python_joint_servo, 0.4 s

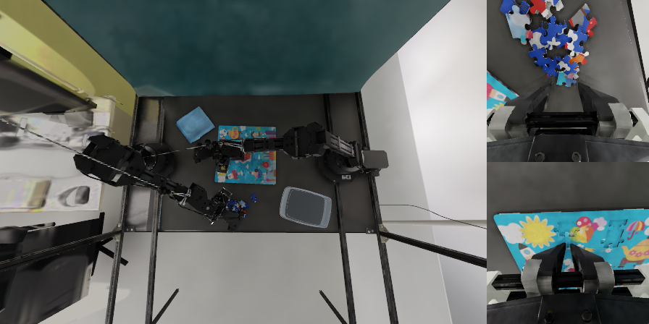R joints -1 49 -34 0 76 1, 11 92 22, 0 -2 -100, 100 -4 0, 4. L joints -31 21 17 0 54 3, -202 117 25, 0 1 -100, -83 55 1, 45. Camera -156 -10 807, 20 2 -98, 0 -100 -2
right.servo_j([-0.010, 0.862, -0.592, -0.004, 1.325, 0.020])
right.gripper.move(0.004)
left.servo_j([-0.535, 0.360, 0.289, 0.002, 0.947, 0.058])
left.gripper.move(0.045)

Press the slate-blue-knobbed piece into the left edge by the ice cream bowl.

right.gripper.move(0.003)
left.servo_j([-0.532, 0.349, 0.295, -0.004, 0.939, -0.667])
